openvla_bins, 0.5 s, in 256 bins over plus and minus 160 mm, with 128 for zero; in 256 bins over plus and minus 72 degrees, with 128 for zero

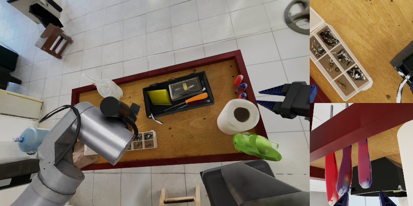R 380 -21 536, -39 -10 92, -50 86 -12, 35. L -97 87 556, -1 10 100, 47 -88 9, 102. Camera 703, -29 -26 -92

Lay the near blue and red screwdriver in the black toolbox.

110 125 167 129 128 128 70 128 128 128 128 128 128 255
